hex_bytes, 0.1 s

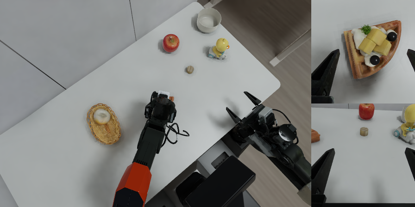R 317 723 199, -63 4 78, 78 -4 63, 92. L 26 780 198, 12 78 62, 98 0 -19, 87. Camera 839, 0 97 26, 100 0 0

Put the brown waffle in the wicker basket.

8008008008008008000007D27FF85E8008008000A1
